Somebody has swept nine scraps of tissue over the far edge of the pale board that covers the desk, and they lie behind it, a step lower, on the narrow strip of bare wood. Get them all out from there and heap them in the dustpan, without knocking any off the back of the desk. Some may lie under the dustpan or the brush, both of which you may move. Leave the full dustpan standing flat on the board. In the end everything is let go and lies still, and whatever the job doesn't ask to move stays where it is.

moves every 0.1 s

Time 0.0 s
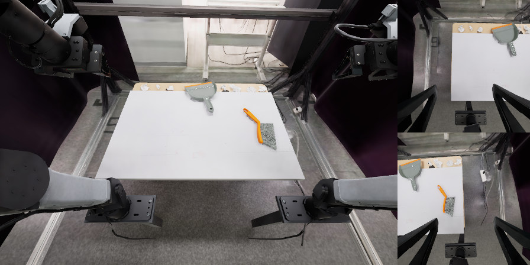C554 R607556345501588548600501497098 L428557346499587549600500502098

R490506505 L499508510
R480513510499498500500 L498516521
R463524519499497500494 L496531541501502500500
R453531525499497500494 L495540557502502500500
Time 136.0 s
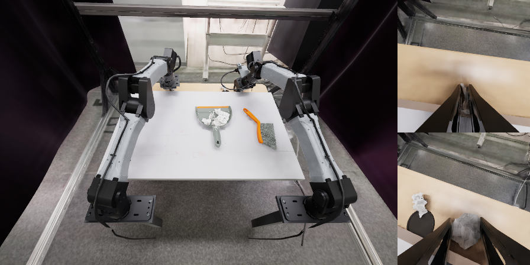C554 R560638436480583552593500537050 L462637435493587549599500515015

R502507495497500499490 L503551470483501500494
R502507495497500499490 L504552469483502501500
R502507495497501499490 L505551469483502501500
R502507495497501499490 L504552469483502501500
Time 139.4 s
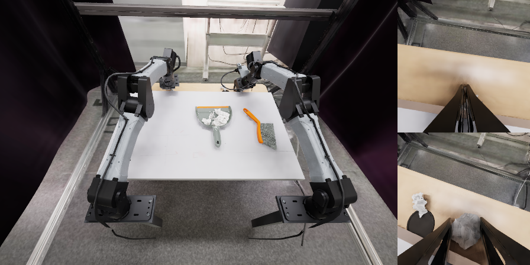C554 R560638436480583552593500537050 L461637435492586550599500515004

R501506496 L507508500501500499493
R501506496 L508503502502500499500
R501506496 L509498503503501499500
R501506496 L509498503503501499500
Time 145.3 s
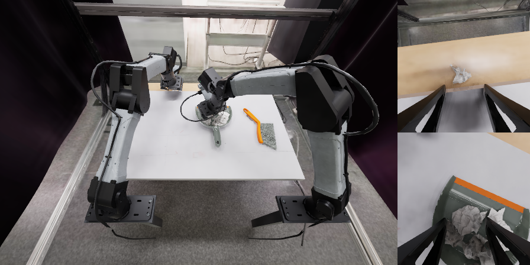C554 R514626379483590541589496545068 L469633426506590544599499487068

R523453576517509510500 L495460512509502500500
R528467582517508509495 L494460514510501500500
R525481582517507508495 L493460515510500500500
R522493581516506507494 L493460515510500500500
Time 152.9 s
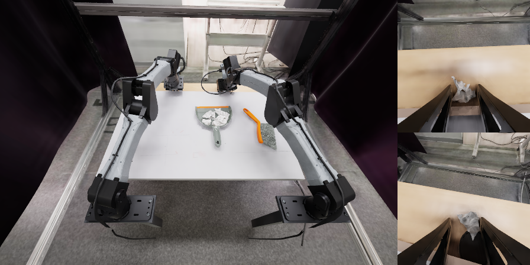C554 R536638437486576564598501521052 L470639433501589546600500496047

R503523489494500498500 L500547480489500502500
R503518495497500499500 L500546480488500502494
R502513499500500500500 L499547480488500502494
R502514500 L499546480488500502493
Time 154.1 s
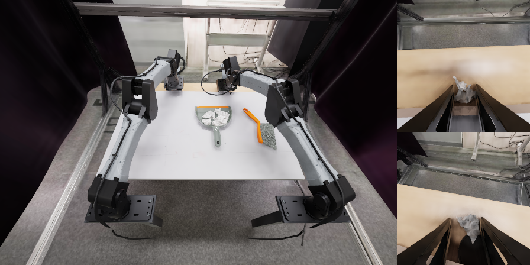C554 R536638438486573566598500521052 L470639433501588547600500497039

R503519495496500499500 L500546480488500502500
R502518495496500499500 L500546480488500502500
R502518494496499499500 L499546480488500502500
R502518495496500499500 L499546480488500502500
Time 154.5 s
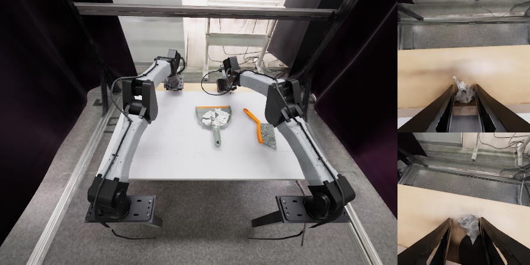C554 R536638438486573566598500521052 L470639433501589546600500497039

R503518495496500499500 L500546480488500502500
R503518495496500499500 L500546480488500502500
R503518495496500499500 L500546480489500502500
R502518494496500499500 L499546480489500502500
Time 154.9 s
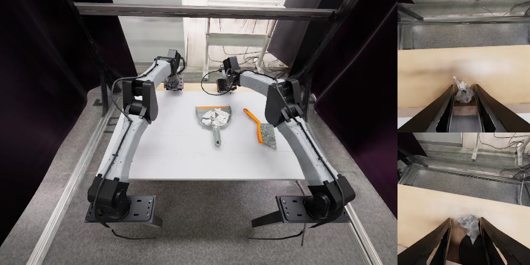C554 R536638438486573566598500521052 L470639433501589546600500497039

R502518494496499499500 L499547480489500502500
R502518494496499499500 L499547480488500502500
R502518495496500499500 L499547480488500502500
R502518494496500499500 L500546480488500502500
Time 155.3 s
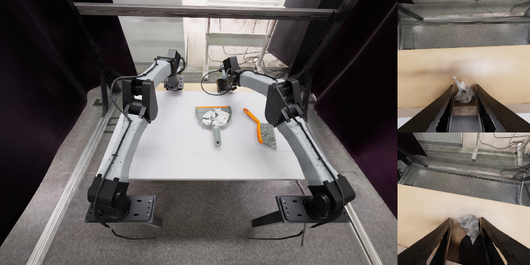C554 R536638438486573566598500521052 L470639433501589546600500497039

R502518495496500499500 L500546480488500502500
R503518495496500499500 L500546480488500502500
R503518495496500499500 L500546480488500502500
R502518495496500499500 L500546480488500502500
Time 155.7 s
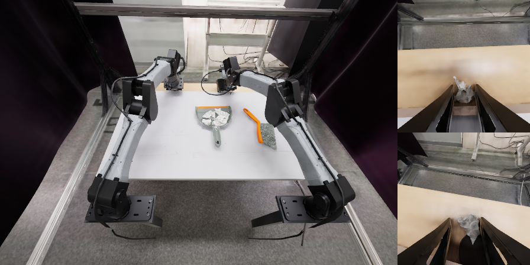C554 R536638438486573566598500521052 L470639433501589546600500497039

R502518494496500499500 L499546480489500502500
R502518494496500499500 L499546480489500502500
R502518495496500499500 L499547480489500502500
R502518495496500499500 L500547480488500502500
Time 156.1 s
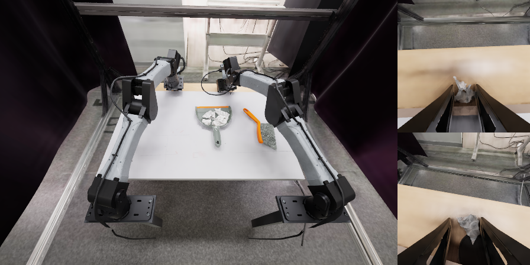C554 R536638438486573566598500521052 L470639433501588547600500497039

R502518495496500499500 L499547480488500502500
R503517493496500498493 L498538484491500502490
R503517492495500498493 L497531487494500501490
R502518492495500498489 L498524491496500501490
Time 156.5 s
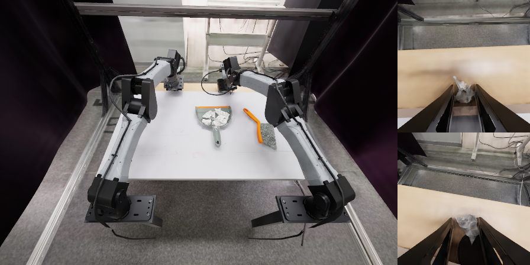C554 R537638438486573566598500520044 L470639433502588547600500497039

R503518492495500498492 L500516495498500500490
R503518492495500499489 L501509498499500500490
R503518493495500499493 L502502501502500500490
R503517493495500499490 L502502501
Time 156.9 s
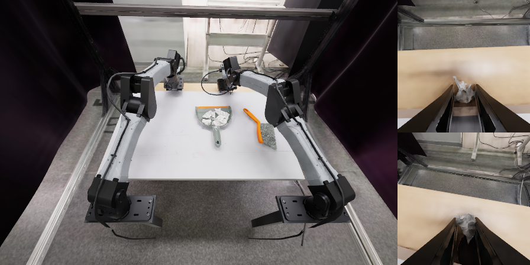C554 R537638438486574566598500521032 L470639433502588548600500497039

R502516494496500499493 L502502501
R501512495497500499493 L502503501
R501510497498500499495 L502503501
R502510497498500499495 L502503501
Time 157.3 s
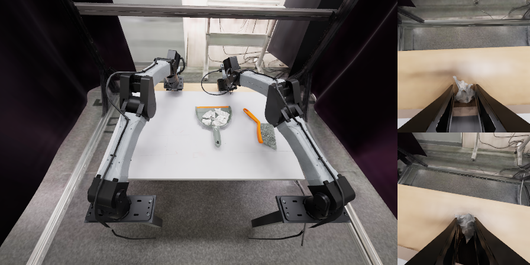C554 R537638438486574566598500521029 L470638433502587549600500497039

R502510497498500499495 L502503501
R502511496498500499505 L502503501
R501511496 L502503501
R501511496 L502503501
R501511496 L502503501
R501511496 L502503501
R501511496 L502503501
R501511496 L501503500
R501511496 L500503500
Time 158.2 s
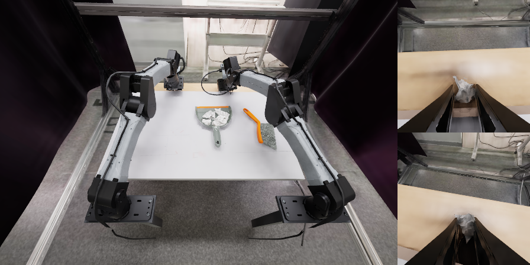C554 R537638438486574566598500521029 L470638434502587550600500497039

R501511496 L499504499
R501511496 L499503499
R501511496 L500503499
R501511496 L500503499
R501511496 L500503499
R501511496 L499503499
R501511496 L500503499
R501511496 L500503499
R501511496 L500503499
R501511496 L499503499
R501510496 L499503499
R501511496 L499503499
R501511496 L499503499
R501511496 L499503499
R501511496 L499503499
R501511496497500499514 L500499501501500500490
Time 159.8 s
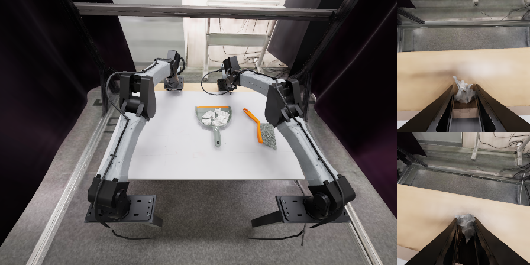C554 R537638438486574566598500521030 L470639434502587550600500497039

R501511496497500499512 L500496503502500500490
R502510496497500499517 L500492503
R502510497498500499509 L500488502
R501509499499500500506 L500482502503500500490
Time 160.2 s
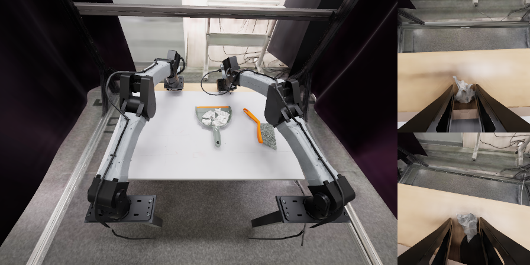C554 R536638438486574566598500521048 L470638434502586550600500497039

R501508501501501500500 L500477502503500499490
R500509504502501500500 L500470501504500499490
R499508507503500501500 L500467502504500499490
R499509507503500501500 L500467500504500499490
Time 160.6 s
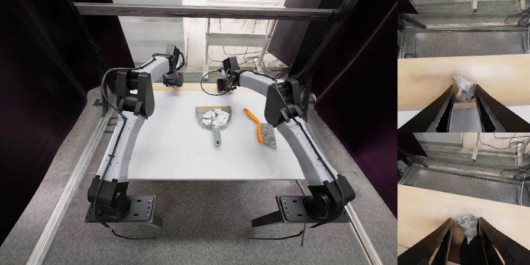C554 R536638439486573567598500521049 L470631435503584554600499497039

R499510507504500501500 L500467500504500499490
R499511505 L500469498503500500490
R500512503 L500471498503500500490
R500512501 L500482497
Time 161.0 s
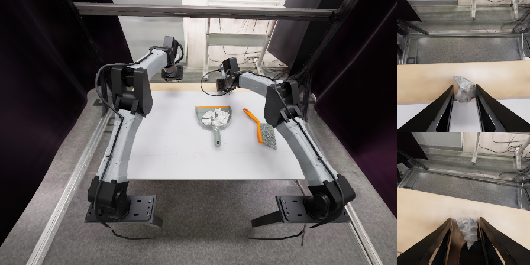C554 R536638440485570569598500521049 L470621436504581558600498496039

R500512500 L499491497
R500513499 L499499496
R501513498 L498501496
R501513498 L498500497
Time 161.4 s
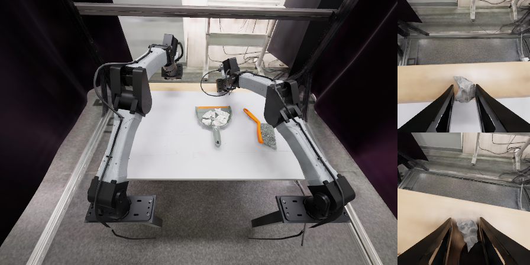C554 R536638441485570570598500521049 L470620436504581558600498496039

R501513498 L499500497
R501513497 L499500497
R501513497 L499500497
R501513497 L498500497
R502513497 L499500497
R502513497 L499500497
R501513497 L499500497
R501513497497500500500 L498500498
R501513497497500500500 L499500498
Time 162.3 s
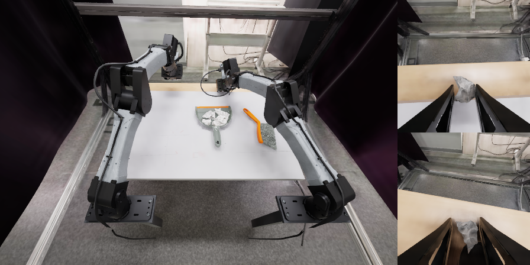C554 R535638441485569571598500521049 L470620435504581558600498496039

R501513497 L499500497
R501513497 L499500498
R501512497 L498500498
R500512496 L499500498
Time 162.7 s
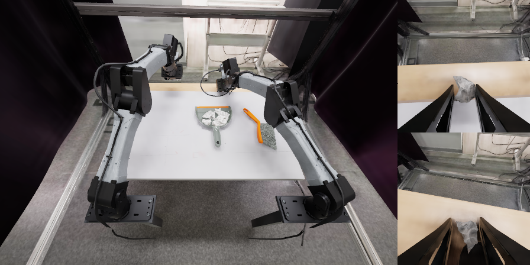C554 R535638441485569571598500521049 L470620435504581558600498496039

R500512496 L499500498
R500513496 L499500498
R501513497 L499500498
R501512497 L499500498
R500512497 L499499498
R500512496 L499499499
R500513496
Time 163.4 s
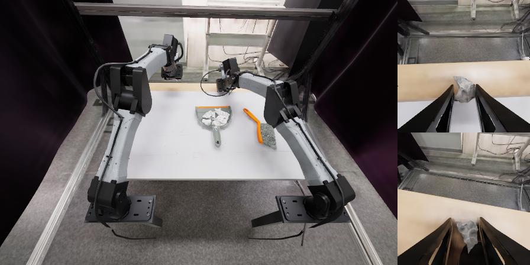C554 R535638441485569570598500521049 L470620435503582557600498497039

R501513497
R501513496497500499496 L505498490500502500505
R502514495497500499500 L512497481499505500500
R502516495497500499491 L524494464499509501500
R503517495496500499494 L537485459501513500500
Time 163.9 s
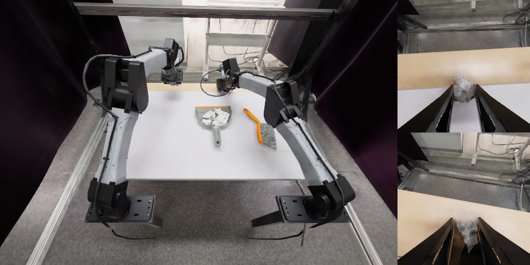C554 R535638441485569571598500521042 L472623425503586551600500493039

R503516494496500499493 L547482451502516499500
R502516494496500499495 L551482450503518499500
R502516494496500499494 L549487447502518499500
R502516494496500499500 L547491445501518499500
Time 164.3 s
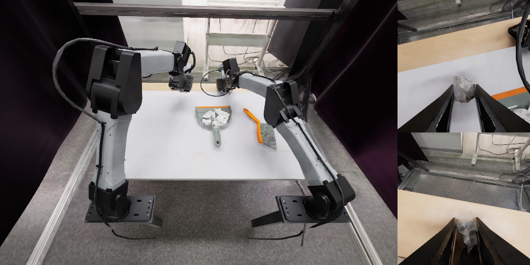C554 R535638441485569571598500521035 L486618405510586549597502476039

R502516494496500499494 L546494443499518499500
R502516494496500499500 L546494442499518499500
R502516494496500499494 L544497445498517499500
R502516494496500499495 L541501447498516499500
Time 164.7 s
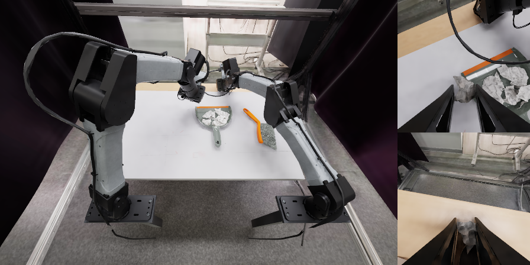C554 R535638441485569571598500521031 L500616386518588545591502458039

R502516494496500498495 L532510458498511499500
R502516494496500498505 L524519466498507499500
R502515495497500499500 L517525477499503498500
R503515495497500499500 L514527483
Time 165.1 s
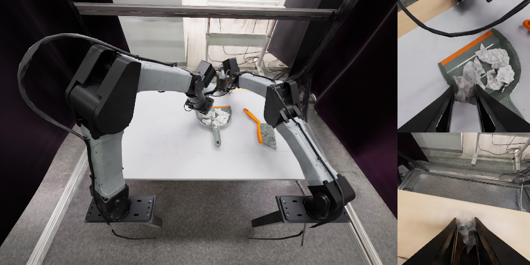C554 R535638441485569571598500521031 L508621374521589540586502450039

R503515495497500499500 L509517492501500497520
R503516494496500498500 L507508499501499497520
R502516494496500498500 L505503502501499497513
R502515494496500498500 L503504501
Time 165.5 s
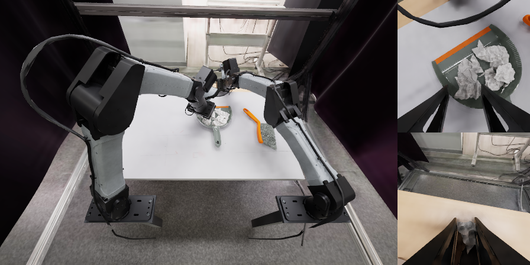C554 R535638441485569571598500520031 L509623373523588541587501450057

R503515494496500498500 L503504500
R503515494496500498500 L502505499
R503515494496500498500 L502505499
R503515494496500498500 L502505499
R503515494496500498500 L500493497
R503515494496500498500 L499481496
R503515494496500498500 L480467494500496499500
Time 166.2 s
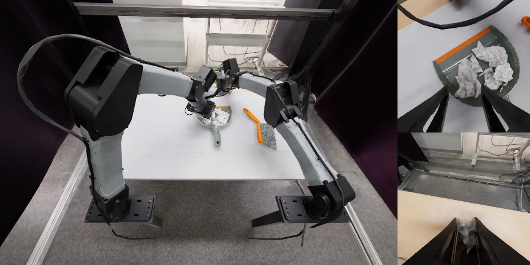C554 R535638441485569571598500520031 L509621372523588541587501450057

R504515494496500498500 L463455495502491498500
R503515494496500498500 L441460496503486498500
R503515494496500498500 L422476495502482499500
R503515494496500498500 L415492493499481501500
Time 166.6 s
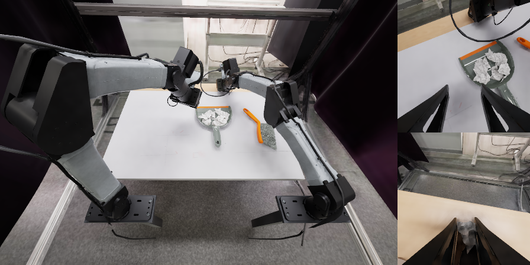C554 R535638441485569571598500520031 L491605372520584550593500463057

R503515494496500498500 L416497492499481501500
R503515494496500498500 L422494494500482500500
R503515494496500498500 L425491494501483500500
R503515494496500498500 L440493496501487500500
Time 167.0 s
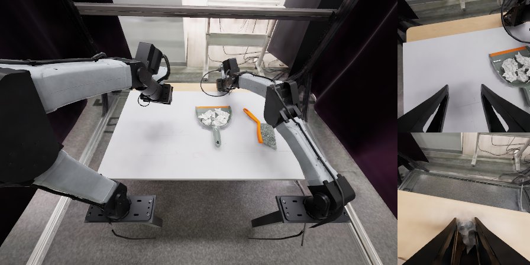C554 R535638441485569571598500520031 L464600372508582556599500485057

R503515494496500498500 L454498495500491500500
R503515494496500498500 L477505494498497500500
R503515494496500498500 L491509494496500500500
R503515494496500498500 L500510495496502499500
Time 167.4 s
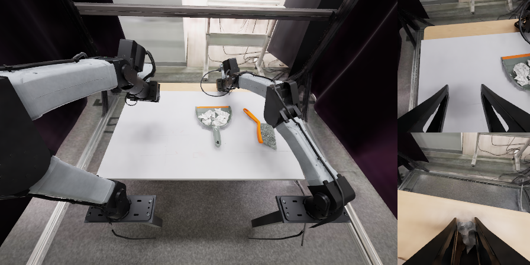C554 R535638441485569571598500520031 L454598371504581558600501492057

R503515494496500498500 L501509496497502499500
R504515494496500498500 L501509497497502499500
R503515494496500498500 L501509497497501499500
R503515494496500498500 L501509497497501499500
R503515494496500498500 L501509497497501499500
R503515494496500498500 L501509497497501499500
R503515494496500498500 L501509497497501499500
R503515494496500498500 L501509497497501499500
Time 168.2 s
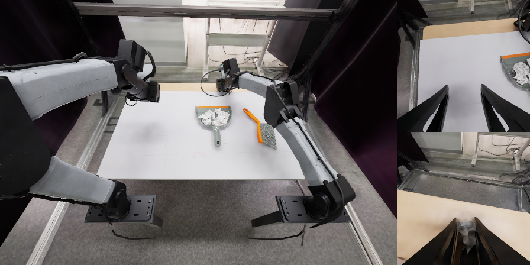C554 R535638441485569571598500520031 L455598371505581558600501491057

R504515494496500498500 L500508497
R503515494496500498500 L500508498
R503515494496500498500 L500506499
R503515494496500498500 L500505499
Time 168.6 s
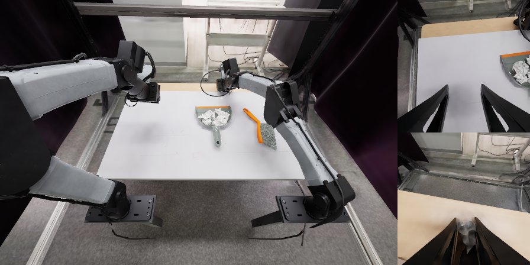C554 R535638441485569571598500520031 L455599371505582557600500490057

R503515494496500498500 L500505499
R503515494496500498500 L500505499
R503515494496500498500 L500505499
R503516494496500498500 L500505499
R503515494496500498500 L500505500
R503515494496500498500 L500504500
R503515494496500498500 L500503500
R503515494496500498500 L500503500
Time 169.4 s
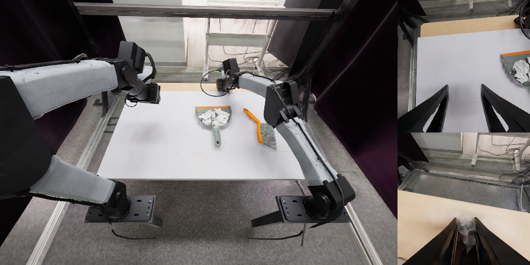C554 R535638441485569571598500520031 L455600370505583556600500490057

R504515494496500498500 L499502500
R503515494496500498500 L500502500
R503515494496500498500 L500502500
R503515494496500498500 L500502501
R503512494496500499490 L500502501
R502509494497500499490 L500502500
R501505496498500499490
R500501498499500500490 L500502501
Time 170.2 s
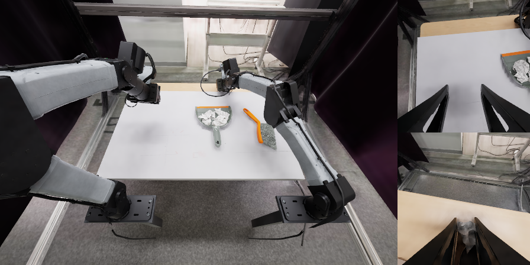C554 R535638441485569571598500520031 L455600370505583556600500490057

R501496498
R501491498500500500490
R501491498
R501492498
R501492498
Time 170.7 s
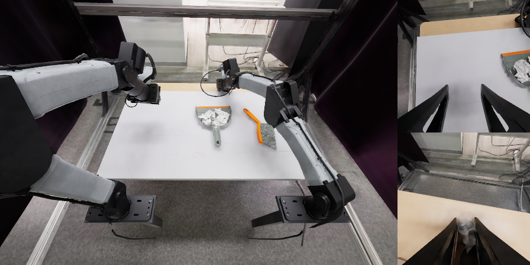C554 R535638441485568571598500520031 L455600370505583556600500490057

R501492498
R501492498
R501492498
R501492498
R501492498
R501481498501500500505
R501469498
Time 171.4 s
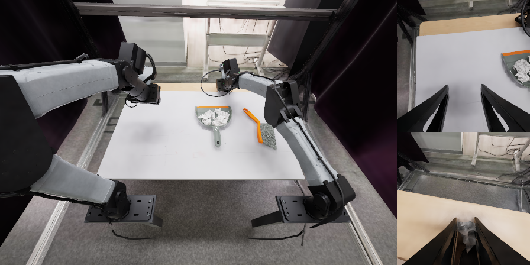C554 R535638441485569571598500520031 L455601370505583555600500490057

R501446497504500501500
R500423497507500502500
R494414480507501502500
R486405469509501504500
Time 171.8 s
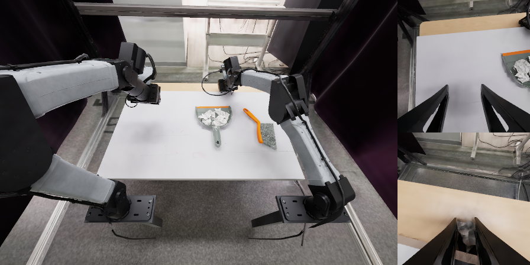C554 R538635435488574567598498519030 L455601370505583555600500490057

R475409455509501504500
R465424438505500504500
R457445428502499503505
R462454433503500503505
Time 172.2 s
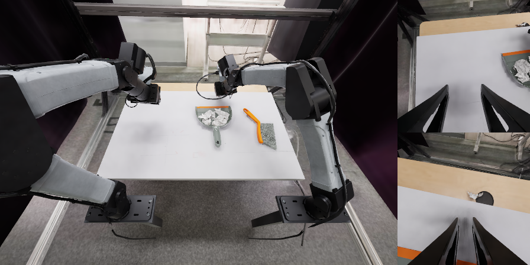C554 R529628409488580559597497523024 L455601370505583555600500490057

R474450443505504504500
R478442449507506505505
R500500500500500500500
R500500500500500500505
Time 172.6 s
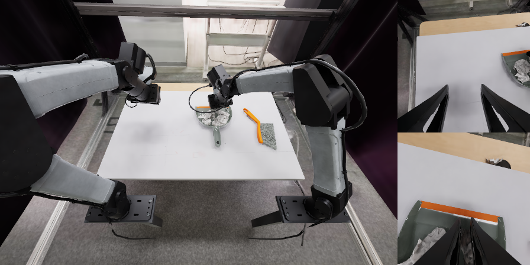C554 R524630391492586551597495525018 L455601370505583555600500490057

R501500509502500501505
R499485503504500502500
R500485503504500501505
R500485503504500501500
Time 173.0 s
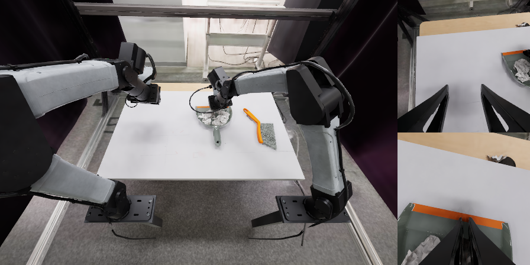C554 R524632393491586550597495525012 L455601370505583555600500490057

R501485503504500501505
R501485503504500501505
R501485503504500501500
R502485503503500501505
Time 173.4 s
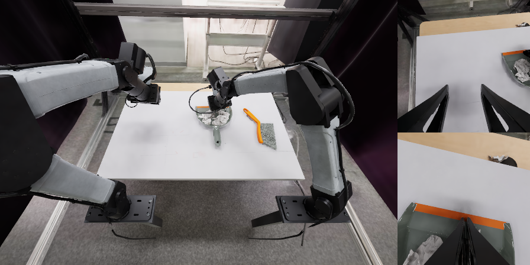C554 R523632392490586551597496525006 L455601370505583555600500490057

R502485503503500501500
R503485503504501500505
R503485503504501500505
R504485503504501500500
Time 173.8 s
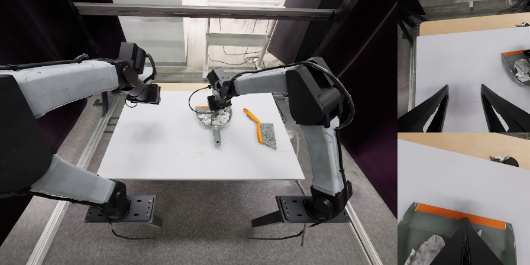C554 R522632392490586551597496526000 L455601370505583555600500490057

R504485504504501500505
R504485504504501500500
R505485504503501500500
R505475504503501500516
R505465505503501500516
R504453505503501500510
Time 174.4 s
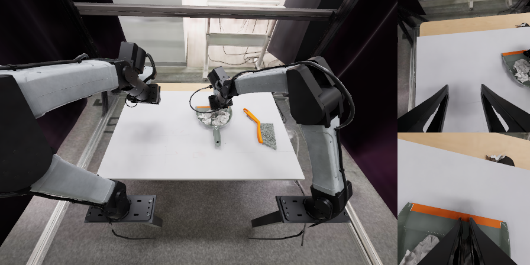C554 R525632392493587549597494525015 L455600371505583556600500490057

R499440505504500502500
R498430515507500504506
R497421526511500506507
R502427543515502508527
